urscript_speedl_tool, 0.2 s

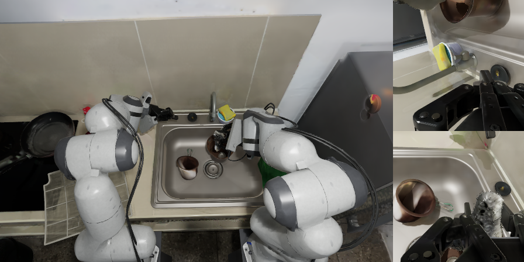R 94 1029 567, -71 58 40, 29 -28 92, 42. L -115 1049 688, 80 58 14, -59 80 9, 1. Camera 1208, -1 87 50, 100 1 0

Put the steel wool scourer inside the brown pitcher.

speedl(in_tool([-0.003, 0.001, -0.002, 0.00, 0.00, 0.00]), a=5) # right
rq_move(246) # right
speedl(in_tool([0.000, 0.000, 0.000, 0.00, 0.00, 0.00]), a=5) # left
rq_move(254) # left
